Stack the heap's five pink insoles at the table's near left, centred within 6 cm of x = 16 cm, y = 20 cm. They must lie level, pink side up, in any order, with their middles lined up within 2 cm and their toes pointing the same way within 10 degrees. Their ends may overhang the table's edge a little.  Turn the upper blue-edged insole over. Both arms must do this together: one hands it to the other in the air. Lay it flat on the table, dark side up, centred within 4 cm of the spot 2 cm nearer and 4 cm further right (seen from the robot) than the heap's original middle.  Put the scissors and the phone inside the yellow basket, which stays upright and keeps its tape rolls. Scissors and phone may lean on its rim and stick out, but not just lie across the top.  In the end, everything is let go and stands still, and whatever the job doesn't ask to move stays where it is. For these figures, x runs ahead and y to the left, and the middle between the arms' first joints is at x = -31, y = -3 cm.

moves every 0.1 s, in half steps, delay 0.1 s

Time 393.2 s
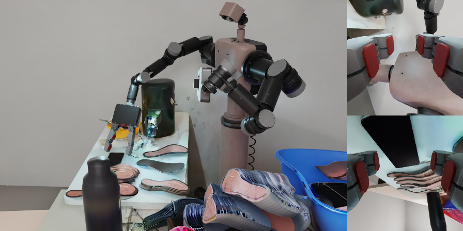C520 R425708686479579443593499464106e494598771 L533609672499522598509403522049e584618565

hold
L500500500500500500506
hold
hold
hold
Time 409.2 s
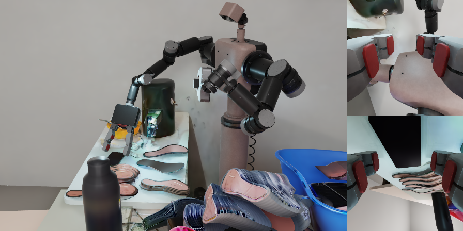C520 R422709687475579444591500460106e493599773 L533609672499522598509403522051e584618565

hold
hold
L500500500500500500506
hold
hold
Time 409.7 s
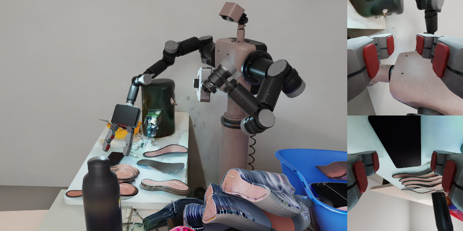C520 R422709687475579444591500459106e493599773 L533609672499522598509403522049e584618565

L500500500500500500505
L500500500500500500505
hold
hold
L500500500500500500506
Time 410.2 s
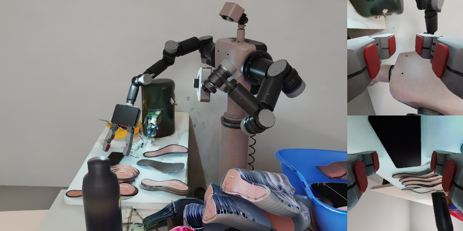C520 R422709687475579444591500459106e493599773 L533609672499522598509403522052e584618565

hold
hold
hold
L501500498500500500507
hold
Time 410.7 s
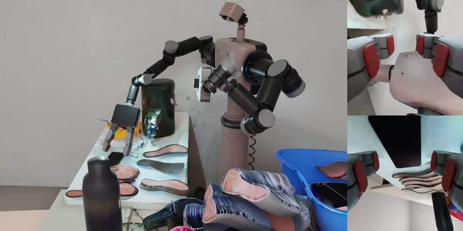C520 R422709687475579444591500459106e493599773 L533609672499522598509403522053e584618565

hold
hold
L500500500500500500506
hold
hold
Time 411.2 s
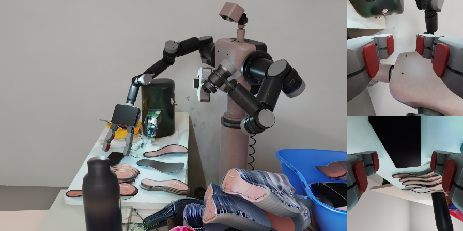C520 R422709687475579444591500459106e493599773 L533609672499522598509403522047e584618565

hold
L500500500500500500506
hold
hold
L500500500500500500505
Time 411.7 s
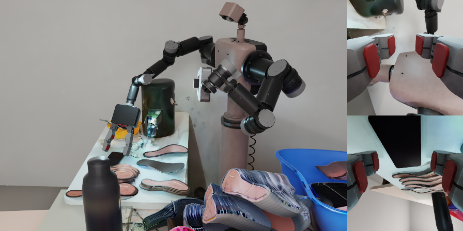C520 R422709687475579444591500459106e493599773 L533609672499522598509403522050e584618565

L500500500500500500505
hold
hold
L500500500500500500505
hold
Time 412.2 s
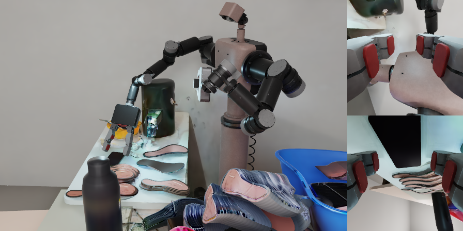C520 R422709687475579444591500459106e493599773 L533609672499522598509403522052e584618565

hold
hold
L500500500500500500506
hold
hold
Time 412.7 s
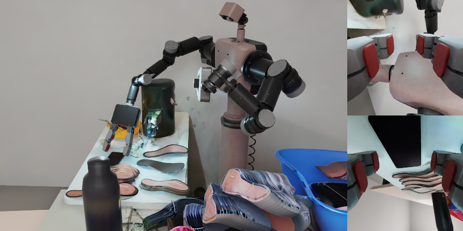C520 R422709687475579444591500459106e493599773 L533609672499522598509403522049e584618565

hold
L500500500500500500508
hold
hold
hold
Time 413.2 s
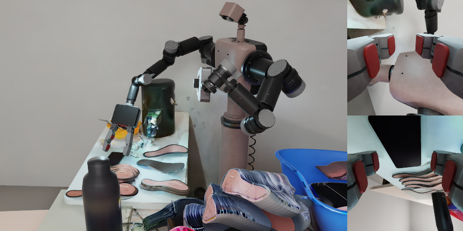C520 R422709687475579444591500459106e493599773 L533609672499522598509403522046e584618565

L500500500500500500508
hold
hold
hold
L500500500500500500505
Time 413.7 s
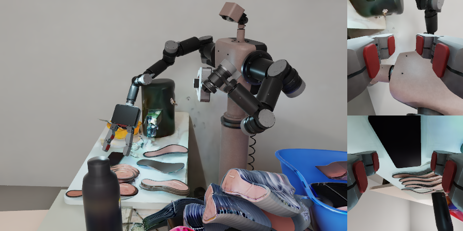C520 R422709687475579444591500459106e493599773 L533609672499522598509403522054e584618565

hold
hold
L500500500500500500506
hold
hold
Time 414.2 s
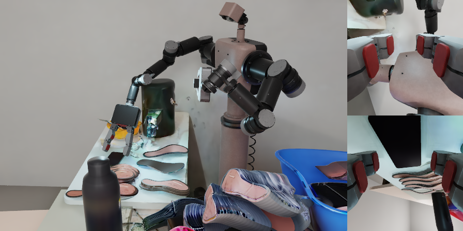C520 R422709687475579444591500459106e493599773 L533609672499522598509403522051e584618565

hold
L500500500500500500507
hold
hold
hold
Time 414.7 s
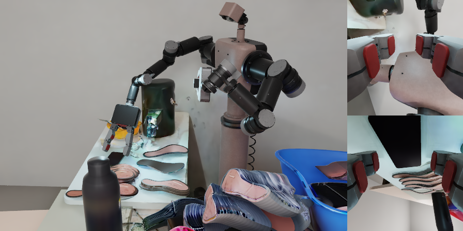C520 R422709687475579444591500459106e493599773 L533609672499522598509403522046e584618565

L500500500500500500507
hold
hold
hold
L500500500500500500506
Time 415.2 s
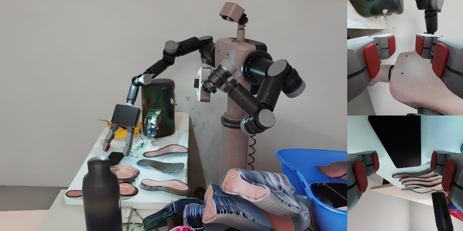C520 R422709687475579444591500459106e493599773 L533609672499522598509403522053e584618565

hold
hold
hold
L500500500500500500505
hold
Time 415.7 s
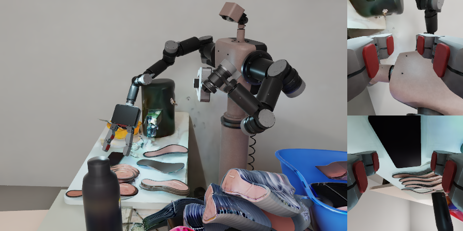C520 R422709687475579444591500459106e493599773 L533609672499522598509403522051e584618565

hold
L500500500500500500506
hold
hold
hold
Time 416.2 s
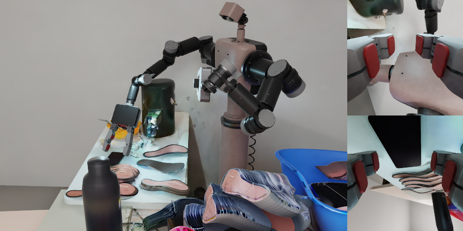C520 R422709687475579444591500459106e493599773 L533609672499522598509403522045e584618565

L500500500500500500508
hold
hold
hold
L500500500500500500506
